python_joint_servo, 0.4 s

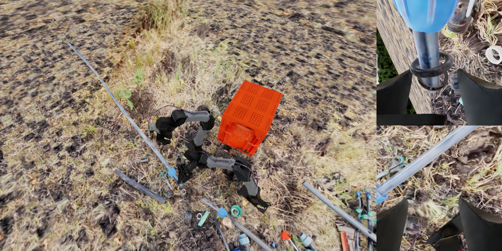R joints -22 75 99 -80 10 14, 230 -389 304, 44 -38 -81, -64 -77 1, 68. L joints -69 119 90 -17 -45 52, 307 -147 134, 83 -21 -52, -51 10 -86, 60. Camera 557 176 1324, -42 -42 -81, -71 70 0
right.servo_j([-0.393, 1.312, 1.723, -1.391, 0.181, 0.238])
right.gripper.move(0.068)
left.servo_j([-1.208, 2.083, 1.576, -0.299, -0.778, 0.909])
left.gripper.move(0.060)

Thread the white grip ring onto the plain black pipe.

left.servo_j([-1.275, 1.985, 1.484, -0.303, -0.851, 0.704])
left.gripper.move(0.061)
